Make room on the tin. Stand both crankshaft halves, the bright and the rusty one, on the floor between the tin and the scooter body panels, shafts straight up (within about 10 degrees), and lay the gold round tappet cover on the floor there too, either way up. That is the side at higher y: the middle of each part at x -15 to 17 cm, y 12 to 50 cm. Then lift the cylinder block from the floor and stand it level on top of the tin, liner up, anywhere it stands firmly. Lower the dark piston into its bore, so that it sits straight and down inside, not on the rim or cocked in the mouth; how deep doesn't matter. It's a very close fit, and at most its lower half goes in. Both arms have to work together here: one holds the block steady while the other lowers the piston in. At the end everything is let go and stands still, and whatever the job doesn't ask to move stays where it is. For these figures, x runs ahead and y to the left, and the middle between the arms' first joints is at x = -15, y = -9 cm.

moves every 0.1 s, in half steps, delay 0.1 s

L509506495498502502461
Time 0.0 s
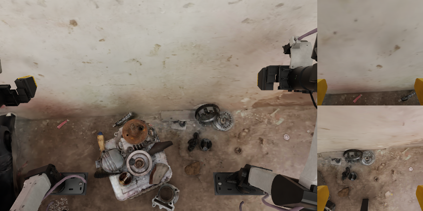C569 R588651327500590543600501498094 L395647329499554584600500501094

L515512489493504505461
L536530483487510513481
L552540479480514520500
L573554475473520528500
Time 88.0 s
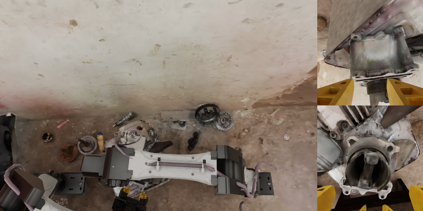C569 R480690270503599511599499484080 L479702250512581557406491533034

R501432506504498518500 L515436471494498479500
R493446507504498517500 L514446475494498481500
R491458507505498515500 L514456479496498482500
R489460507505498515500 L514462481496498483500
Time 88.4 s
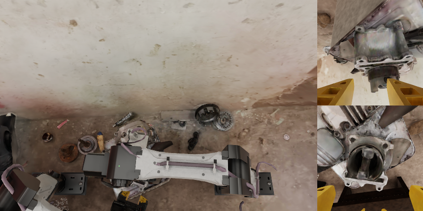C569 R482687270501599511599501484080 L479698248513581557406492533034

R489460507505498515500 L514466483496500483500
R489460507505498515500 L513466485496500483500
R489462507505498515500 L513468485496500483500
R491470507505498511500 L513468485496500483500
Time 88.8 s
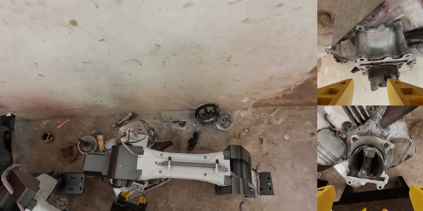C569 R481684270497599511599505484080 L480697248514581556406494533034

R495484506503498506500 L513472489495500485500
R497498506 L509480495499500492500
R500502504 L504490498
R502504504
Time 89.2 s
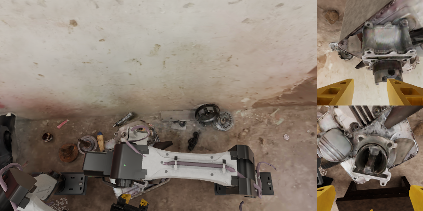C569 R481681270494599512599508485080 L481694246519582554406500533034

R502504502
hold
hold
hold
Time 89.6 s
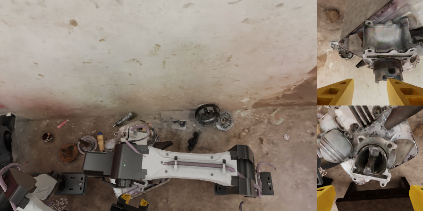C569 R481681271494599513599507485080 L481693246519581555406500533034

hold
hold
hold
hold
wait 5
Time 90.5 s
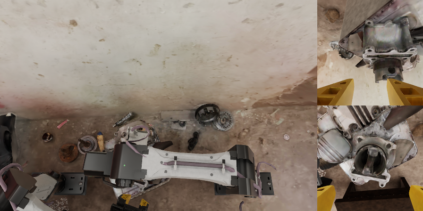C569 R481682271495599513599507485080 L481693246519581555406500533034

hold
hold
hold
hold
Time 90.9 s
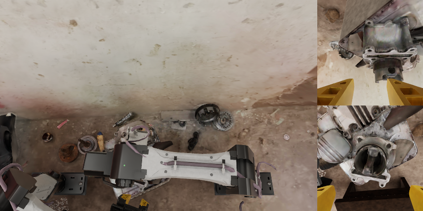C569 R481682271495599513599507485080 L481693246519581555406500533034

hold
hold
hold
hold
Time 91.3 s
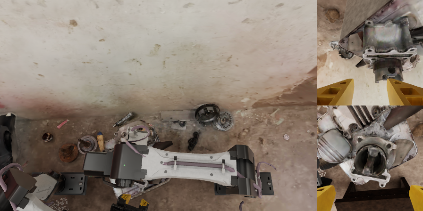C569 R481682271495599513599507485080 L481693246519581555406500533034

done
